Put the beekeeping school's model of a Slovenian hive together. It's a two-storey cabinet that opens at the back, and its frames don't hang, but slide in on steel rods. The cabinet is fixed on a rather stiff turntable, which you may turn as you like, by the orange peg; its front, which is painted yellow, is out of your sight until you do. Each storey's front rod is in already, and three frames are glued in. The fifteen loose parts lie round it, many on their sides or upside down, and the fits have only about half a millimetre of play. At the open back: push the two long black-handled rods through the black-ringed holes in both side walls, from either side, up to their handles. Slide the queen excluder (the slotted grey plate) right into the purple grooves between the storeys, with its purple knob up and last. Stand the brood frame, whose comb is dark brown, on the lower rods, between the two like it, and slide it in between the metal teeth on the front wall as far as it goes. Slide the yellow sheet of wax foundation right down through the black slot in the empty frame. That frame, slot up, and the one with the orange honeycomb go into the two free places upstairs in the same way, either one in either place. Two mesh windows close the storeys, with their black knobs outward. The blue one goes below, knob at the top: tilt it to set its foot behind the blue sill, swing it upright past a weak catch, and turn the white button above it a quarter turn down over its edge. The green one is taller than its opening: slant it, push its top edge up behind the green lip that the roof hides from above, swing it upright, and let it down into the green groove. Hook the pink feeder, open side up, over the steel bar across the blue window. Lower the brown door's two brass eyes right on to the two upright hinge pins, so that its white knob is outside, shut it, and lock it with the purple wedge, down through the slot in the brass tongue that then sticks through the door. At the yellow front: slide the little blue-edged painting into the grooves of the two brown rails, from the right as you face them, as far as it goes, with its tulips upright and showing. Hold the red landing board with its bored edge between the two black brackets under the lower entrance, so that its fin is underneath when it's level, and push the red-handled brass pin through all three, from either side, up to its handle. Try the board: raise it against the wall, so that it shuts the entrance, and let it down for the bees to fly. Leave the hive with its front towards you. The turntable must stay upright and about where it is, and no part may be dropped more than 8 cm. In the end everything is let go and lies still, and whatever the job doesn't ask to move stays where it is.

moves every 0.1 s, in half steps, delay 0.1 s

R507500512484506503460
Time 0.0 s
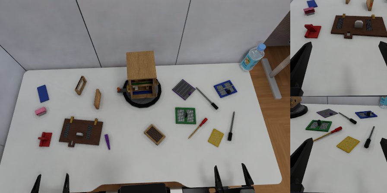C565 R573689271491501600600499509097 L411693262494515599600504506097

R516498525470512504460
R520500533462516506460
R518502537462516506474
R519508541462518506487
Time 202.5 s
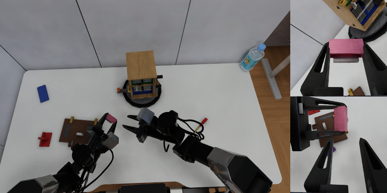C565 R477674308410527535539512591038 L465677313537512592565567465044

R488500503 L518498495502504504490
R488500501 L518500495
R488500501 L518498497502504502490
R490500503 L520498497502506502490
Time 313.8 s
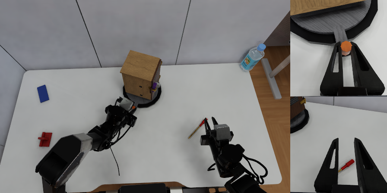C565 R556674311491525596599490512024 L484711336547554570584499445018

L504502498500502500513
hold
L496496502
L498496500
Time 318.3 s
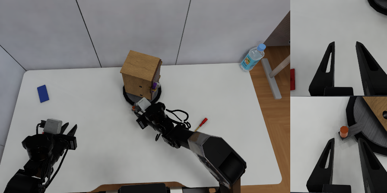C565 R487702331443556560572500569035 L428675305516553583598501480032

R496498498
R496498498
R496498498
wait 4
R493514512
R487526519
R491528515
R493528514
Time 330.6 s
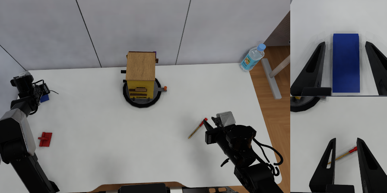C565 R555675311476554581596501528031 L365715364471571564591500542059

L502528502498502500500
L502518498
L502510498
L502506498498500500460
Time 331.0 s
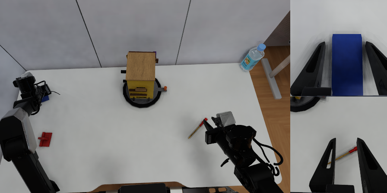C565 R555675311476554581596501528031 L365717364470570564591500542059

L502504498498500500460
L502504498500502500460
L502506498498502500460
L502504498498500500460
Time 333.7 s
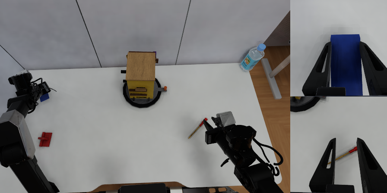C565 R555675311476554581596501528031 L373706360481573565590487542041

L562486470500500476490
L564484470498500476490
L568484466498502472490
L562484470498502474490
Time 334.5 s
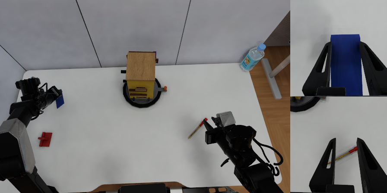C565 R555675311476554581596501528031 L399701349511578561578455544041

L564488466492500473490
L560488468492500475490
L562486468492502475490
L566486466488502473490
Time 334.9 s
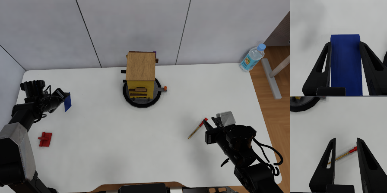C565 R555675311476554581596501528031 L409699344523579557569445547041

L560490470489502477490
L560488472489502479490
L566488468486502475490
L560490470487502477490
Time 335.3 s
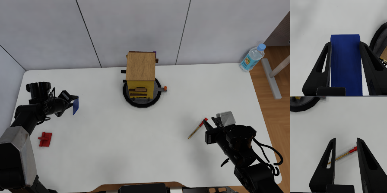C565 R555675311476554581596501528031 L422697338537578550559438552041

L558488472487502479490
L564486468483502477490
L558488472485504479490
R476498492506490504535 L558488472485504481490
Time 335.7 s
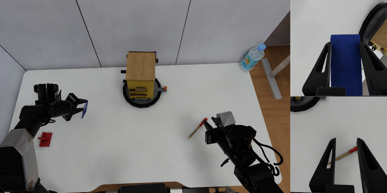C565 R555675311476554581596501528031 L433695332550576542550436558041

R451494485511478509535 L562486468481504479490
R451498483511478509521 L558488472483506481490
R451496483511478509500 L558490474481504481490
R445494480513474509500 L564490470477504480490
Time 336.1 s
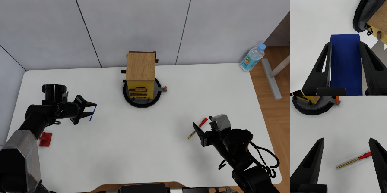C565 R546673309462545580591504541065 L444693326561573532541437566041

R453494483512478507500 L554494473481506485490
R453494483512478507500 L556494474479506485490
R445494482513474509500 L562494470473506482490
R455498485512478507500 L556496474479506485490
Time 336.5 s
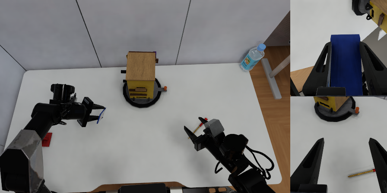C565 R535671305445533576582504558065 L457690320572567518535443574041

R453500485510478507500 L554496475479506487490
R445494482513474509500 L562494470473508484490
R453498485510478507500 L554496475479508489490
R453500483510480507500 L554498475477508490490
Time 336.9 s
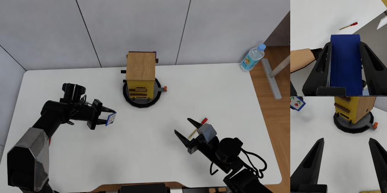C565 R527669303433525570573503568065 L466688315578563507534450580041

R445494482513474509500 L560494470471508488490
R455498483510478507500 L552498475477508490490
R455500485510480507500 L552498475474508492490
R443494480513474509500 L560494470469508490490
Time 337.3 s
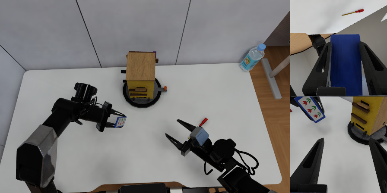C565 R516667299420513559560500580065 L478685310583555491533464587041

R455500485510478507500 L552498475476508492490
R455500489510480507500 L550502475476510494490
R450494491512480507500 L550498475474508494490
R450496493510482507500 L550498477476508496490
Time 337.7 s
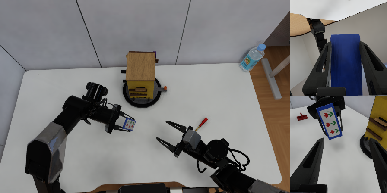C565 R508665297413505549549496587065 L486684305585549480536475590041

R470500496506490502500 L531502486484506499490
R478498501504494502500 L525504490488504499490
R478496505 L525502490486504499490
R476498504 L525500486486506499490
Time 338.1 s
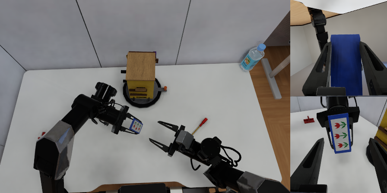C565 R503665297411502545545494589065 L492683303584546473539483591041

R480500505500498500500 L521502489488504499490
R484498503 L519504491490504499490
R486498503502498502500 L516502493490504499490
R486498503 L516502493490502499490
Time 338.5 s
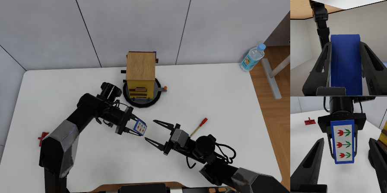C565 R499665298410501544544494590065 L495682301584544468541488590041

R486498505 L516504493490502499490
R490498503 L514502493494504500490
R494500502 L508504497
L504504498
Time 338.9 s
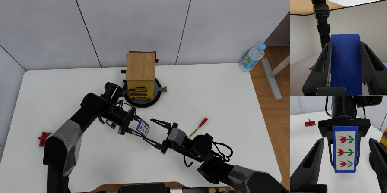C565 R497665299410501544543494590065 L497682300584542465542491590041

L502504498
L502504498
L502504498
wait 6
R492500505500498500492
R485500509502498500492
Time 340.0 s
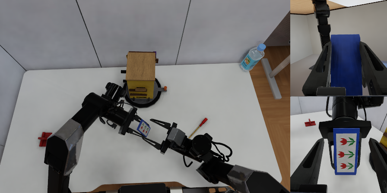C565 R497665299410501544543494590062 L497682300584542465542492590041

R483502509
R486502507
R486500507
R486500507
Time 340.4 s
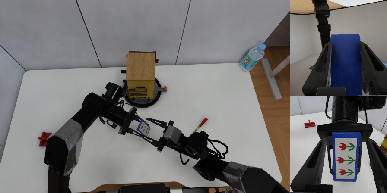C565 R494665301410500543543493590058 L497682300584542465542492590041

R486502505
R490502503
R494502502
hold
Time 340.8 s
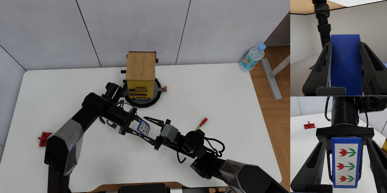C565 R492665302410500543543493590058 L497682300584542465542492590041

hold
hold
hold
R500502500500498500460
R500502500500498500460
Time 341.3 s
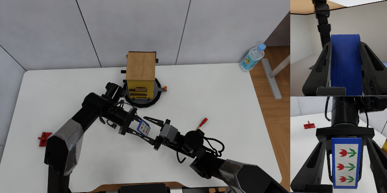C565 R492665302409500543542493590044 L497682300584542465542492590041

R502502500500500500460
R500502500500500500460
R500500500500500500460
R500498500500500500460
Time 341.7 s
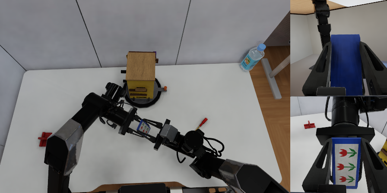C565 R492665302409500543542493590041 L497682300584542465542492590041

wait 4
L500500500500498500514
L500500500500500500514
L498498500500500500512
hold
hold
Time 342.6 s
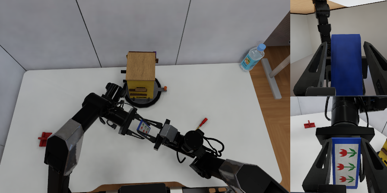C565 R492665302409501543542493590041 L497682300584542464542493590054

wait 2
L475490512
L450478525502498500500
L432474530512492505500
L428480523519492509500
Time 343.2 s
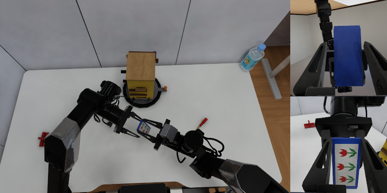C565 R492665302409501543542493590041 L490679302584543466542489590054

L455484509514494507500
R509504509491510509490 L458486503517492509500
R519508517481518519490 L448496497527492516500
R521514519479522519490 L436492496533490518500
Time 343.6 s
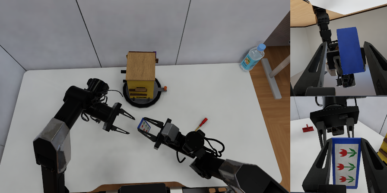C565 R494664304413496549549502587041 L480679304580555476539482590054

R519514521479522519490 L432484496537490518500
R519508519479522521490 L432482496537490518500
R519510521479524519490 L434484494535490518500
R519510519481522519490 L434484494535490516500
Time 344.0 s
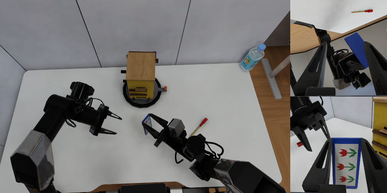C565 R498666309424493564562523575041 L468679304572569496537466586054

R517508519481522521490 L434486494537490516500
R519510519481522521490 L434486496537490518500
R517508519481522521490 L434486494535490518500
R517508521481522521490 L434486494535490518500
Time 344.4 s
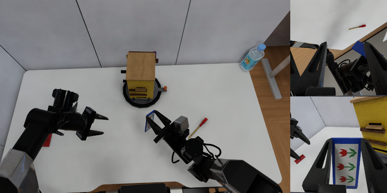C565 R502667314437492578568543559041 L455678304562576517538451579054

R517506521482522523490 L434488494537490518500
R517510521484522523490 L434488494537490518500
R517512521486522523490 L434488494535490518500
R517516521486524523490 L434488494535490518500
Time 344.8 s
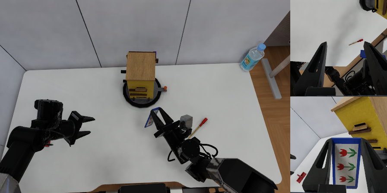C565 R507668319453493588567561541041 L443677304550577539541439568054

R517516521486524525490 L434488494535488518500
R515518521486522525490 L432488494535488518500
R515520521488522525490 L434488494535490518500
R517522521488524525490 L460494495521492511500
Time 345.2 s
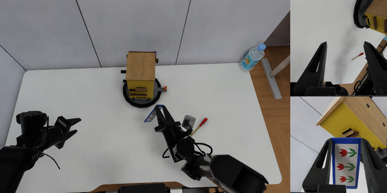C565 R511671323471494595560577523041 L430676304538571559546430555054

R517524521488524525490 L486496495508496503500
R517524521490524525490
R517528521492524526490
R517532523492524526490
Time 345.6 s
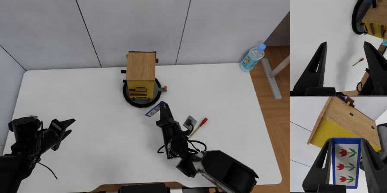C565 R516676328490497599546588507041 L428675304536570562546429553054

R519530523494524526490
R519528523498526524490
R521528523500528524490
R519530521500528526490
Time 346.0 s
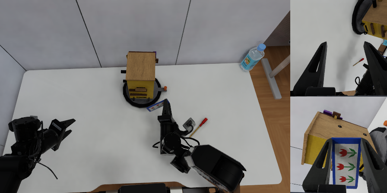C565 R519681332508499600529596499041 L428675304536570562546429553054

R519528521502528526490
R517528521504526524490
R517530523504526524490
R515528523505526520490
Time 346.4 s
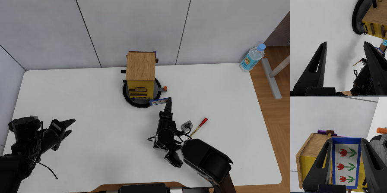C565 R524687336530500595507600498041 L428675304536570562546429553054

R511522523505522514490
R505518520505516512490
R499510518503510508490
R495504516
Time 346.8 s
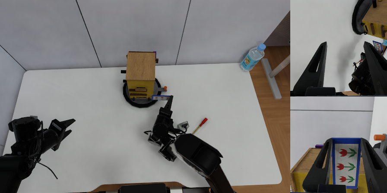C565 R524690340539500592500600500041 L428675304536570562546429553054

R493502514
R493502514
R493502514
R495502512
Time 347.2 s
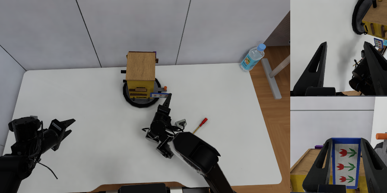C565 R523690342540500592500600500041 L428675304536570562546429553054

R498502506
hold
hold
hold
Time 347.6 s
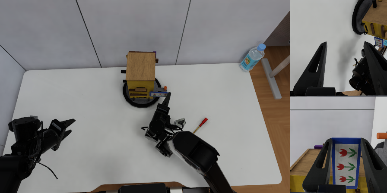C565 R522690343540500592500600500041 L428675304536570562546429553054

R498502506
R495502510
R495502510
R495502510498502500490
R490502505
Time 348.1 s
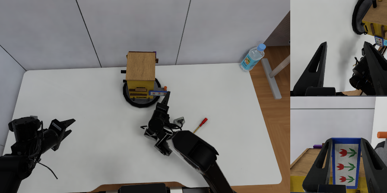C565 R521690345540501592500600499041 L428675304536570562546429553054

R486500501
R484500499
R488500499
R488502501
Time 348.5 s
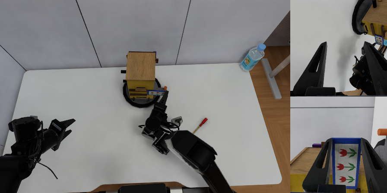C565 R519690345541501591499600499041 L428675304536570562546429553054

R486502501
R484500501
R484500501500498498490
R484500501
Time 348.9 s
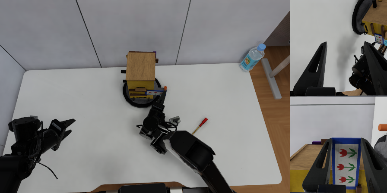C565 R517690345541501591500600499041 L428675304536570562546429553054

R484502499
R484500499500498500490
R484500499
R486500499
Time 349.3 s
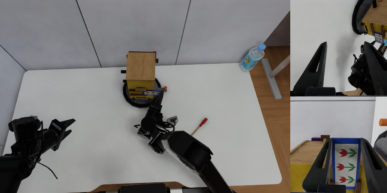C565 R514690345540500592500600500041 L428675304536570562546429553054

R484500499500498500490
R482500499
R484500499500496500490
R484500499
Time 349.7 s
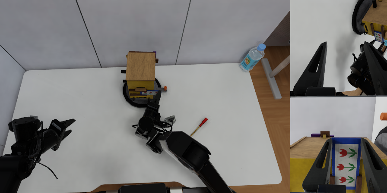C565 R512690346539500592500600500041 L428675304536570562546429553054

R482500499
R484500497
R484500497
R482500497
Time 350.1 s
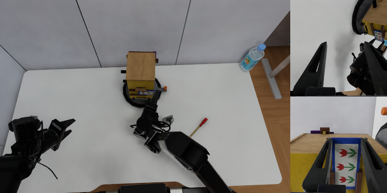C565 R510690346538500592500600500041 L428675304536570562546429553054

R484500497
R484500497
R482500499
R482500499
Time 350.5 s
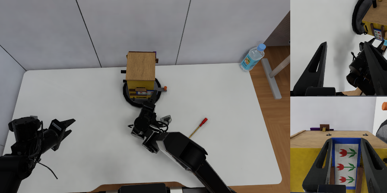C565 R507690346538500592500600500041 L428675304536570562546429553054

R484500499
R484500499
R486500499
R484500499
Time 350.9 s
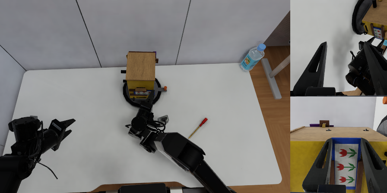C565 R505690346538500592500600500041 L428675304536570562546429553054

R482500499
R486500499500498498490
R488500499
R488500499
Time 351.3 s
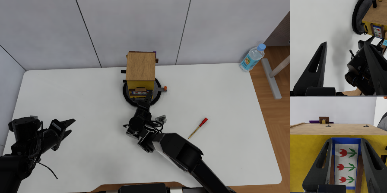C565 R503690346538500592500600500041 L428675304536570562546429553054

R488500499
R490500501
R492500501
R494500502
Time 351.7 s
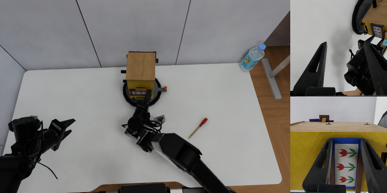C565 R502690346539500592500600500041 L428675304536570562546429553054

R494500502
R494500502
R494500502
R494500502
R500500500500500500490
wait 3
R498500500500500500514
R500500500500500500510
R500500500500500500508
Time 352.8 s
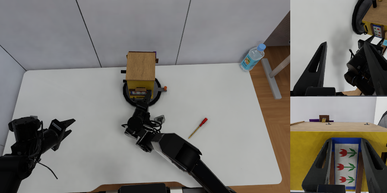C565 R501690346538500592500600500051 L428675304536570562546429553054

hold
hold
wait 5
R491500477 L524498498509510509475
R483502455500500498500 L548494495519522517475
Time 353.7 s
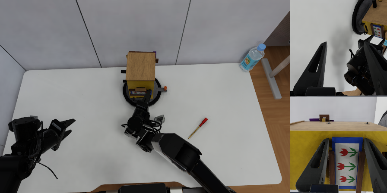C565 R502690345540500592500600500051 L429675304535569563548429551043

R489500449495492486500 L567490488523530520486
R505496458490486475500 L567490488523528518500
R529490478488486469500 L565490490521528517500
R539484488490486467500 L565492490521528517500
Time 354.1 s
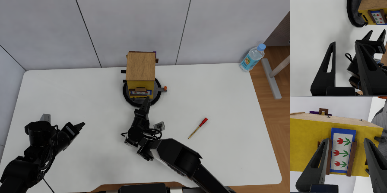C565 R501690337532500595516598494051 L441674303538564567566431530029

R545488493490486465500 L565494492521528519500
R544490495488486465500 L565500492519530519500
R545488493488488467500 L567498492519530519500
R543486493490488467500 L565500492521528519500
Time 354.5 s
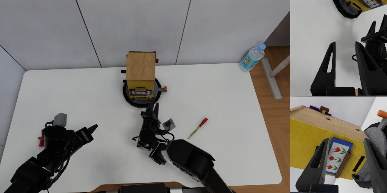C565 R510688335521501598544589490051 L454672302543559569580440502029

R543490493488486465500 L567500492521528519500
R545492493488488463500 L567500492519526519500
R547488491490488463500 L571500493519526517500
R545490491490488465500 L574502495521528517500
